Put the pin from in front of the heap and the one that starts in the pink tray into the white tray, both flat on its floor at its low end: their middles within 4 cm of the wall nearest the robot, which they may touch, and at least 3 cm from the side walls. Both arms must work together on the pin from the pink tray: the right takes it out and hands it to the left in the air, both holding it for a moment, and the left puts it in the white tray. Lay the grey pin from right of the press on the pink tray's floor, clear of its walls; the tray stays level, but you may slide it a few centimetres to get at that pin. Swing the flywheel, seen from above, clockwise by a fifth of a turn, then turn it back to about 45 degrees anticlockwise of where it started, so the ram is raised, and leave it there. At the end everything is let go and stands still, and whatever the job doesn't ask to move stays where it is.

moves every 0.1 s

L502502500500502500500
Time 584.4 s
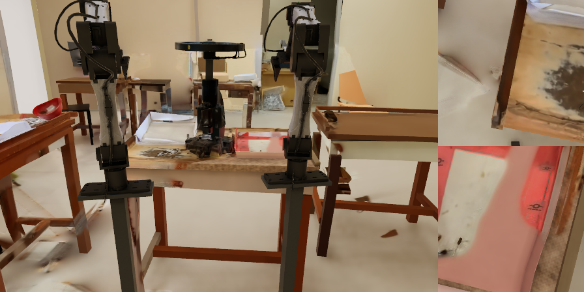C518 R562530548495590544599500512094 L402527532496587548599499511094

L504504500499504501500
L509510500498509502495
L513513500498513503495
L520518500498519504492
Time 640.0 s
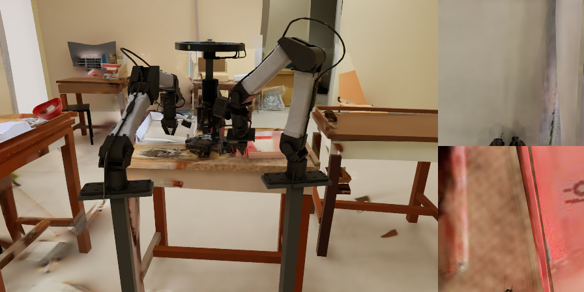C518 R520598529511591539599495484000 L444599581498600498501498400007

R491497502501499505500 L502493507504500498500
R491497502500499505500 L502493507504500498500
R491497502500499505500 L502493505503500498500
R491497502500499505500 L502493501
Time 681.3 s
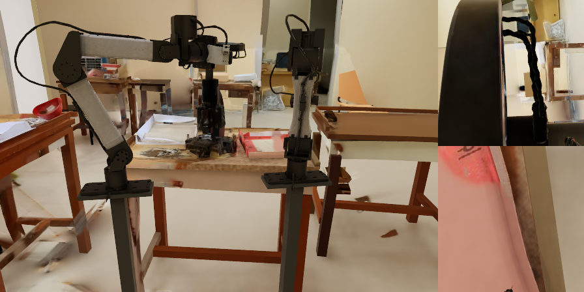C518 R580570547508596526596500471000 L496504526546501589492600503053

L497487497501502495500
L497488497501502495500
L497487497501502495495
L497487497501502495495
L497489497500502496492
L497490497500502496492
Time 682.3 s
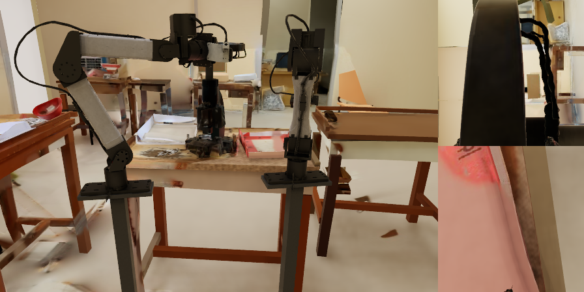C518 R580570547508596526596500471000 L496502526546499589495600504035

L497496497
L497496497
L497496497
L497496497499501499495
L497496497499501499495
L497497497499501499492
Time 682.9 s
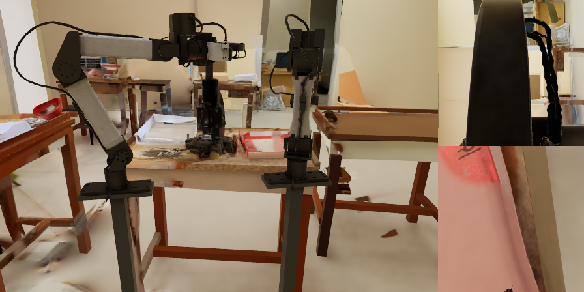C518 R580570547508596526596500471000 L496501526547498588496600504030

L498498498499501500492
L498499498499501500492
L499501498499501501492
L499501498499500501495
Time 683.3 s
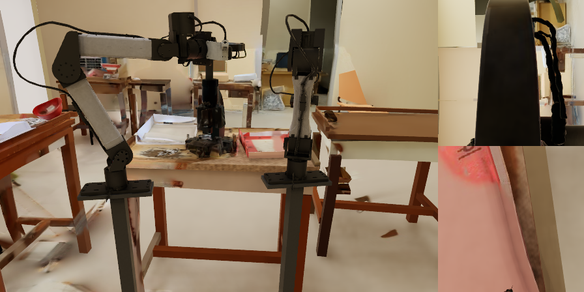C518 R580570547508596526596500471000 L496501526547498588497600504025

L499501498499500501495
L499501498499501501506
L499501499
L499501498
L499501498
L499501498
L499501498
L499501498
L499501499
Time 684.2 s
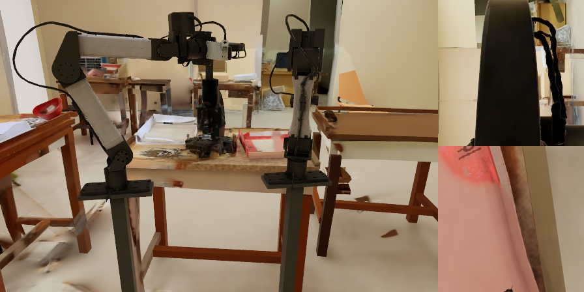C518 R580570547508596526596500471000 L496501526547498588497600504025

L499501499
hold
hold
hold
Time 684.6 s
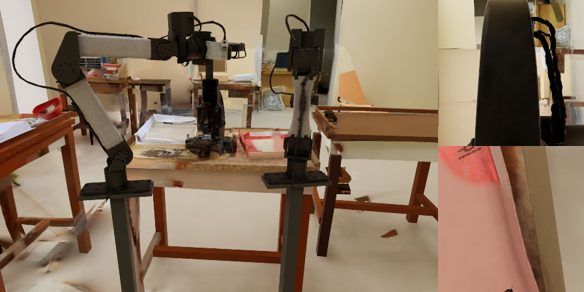C518 R580570547508596526596500471000 L496501526547498588496600504025

hold
hold
L496501499
L491501499500501500500
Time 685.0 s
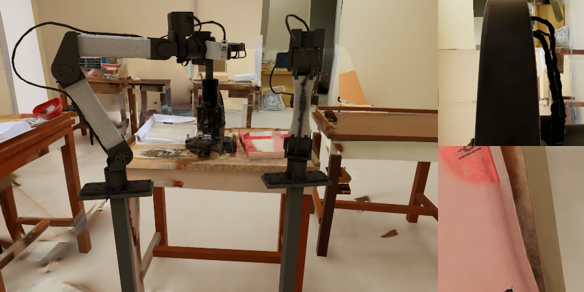C518 R580570547508596526596500471000 L496501526548499588496600503025

L477501501500504500500
L464501503500505500500
L465501503500504500500
L459501508500502499500
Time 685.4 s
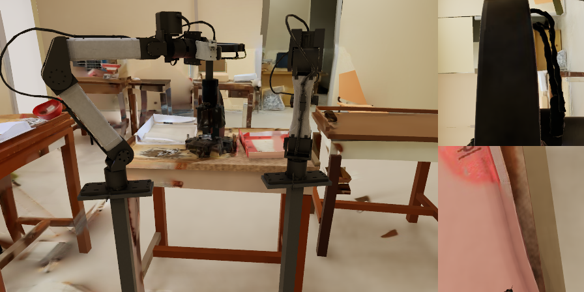C518 R580570547508596526596500471000 L490501525558500581496600503025

L455501512500502499500
L454501516500505499500
L454501519500506499500
L457501522500506499500
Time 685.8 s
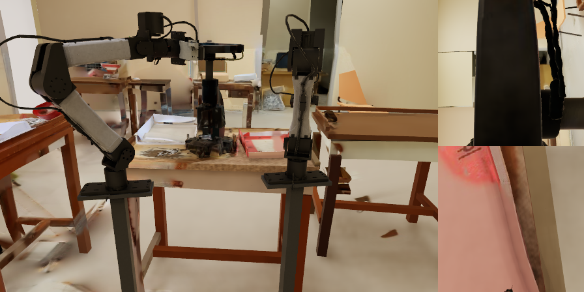C518 R580570547508596526596500471000 L481501527572501570495600503025

L460501524500507498500
L463501527499507498500
L467500528499508498500
L471500530499510498500
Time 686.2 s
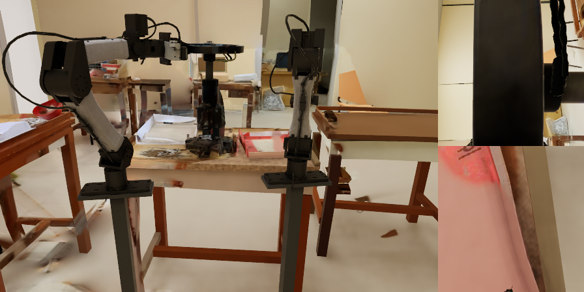C518 R580570547508596526596500471000 L472501532582501557496600503025

L473500532498510498500
L473500536498510498500
L473500539498509498500
L475500543498508498500
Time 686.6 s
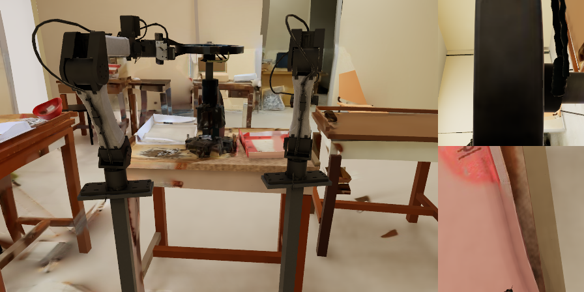C518 R580570547508596526596500471000 L468502536593502536497600503025

L476500546498506499500
L479500543498500499500
L481500539498495499500
L484499534499489499500
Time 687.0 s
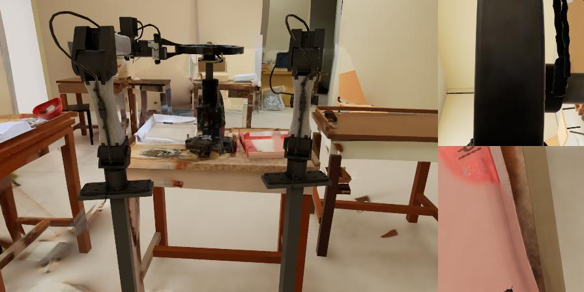C518 R580570547508596526596500471000 L466502540598501521498600503025

L485499532499487499500
L488499525499489499500
L490499520499490499500
L491500516499492499500
L492500514498493499500
L492500514498493499500
L493500511498494499500
L494500508498495499500
L495500505498496499500
L496500502498497499500
L496500502498497499500
L496500502498497499500
L496500502498497499500
L496500503498497499500
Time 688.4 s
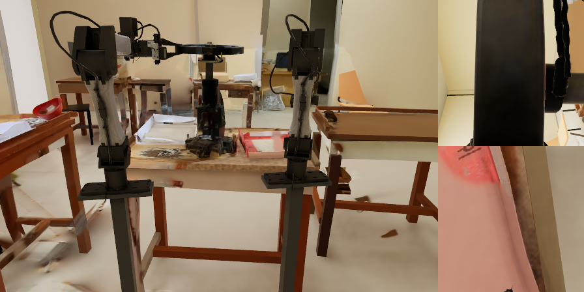C518 R580570547508596526596500471000 L465502540598501520498600503025

L496500502498497499500
L496500502498497499500
L496500502498497499500
L496500502498497499500
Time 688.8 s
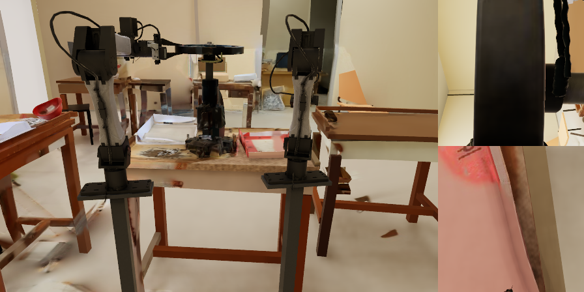C518 R580570547508596526596500471000 L465502540598501520498600503025

L496500502498497499500
L496500502498497500500
L496500502498497500500
L496500502498497500500
L496500502499497500500
L496500502499497500500
L498500498
L500500493
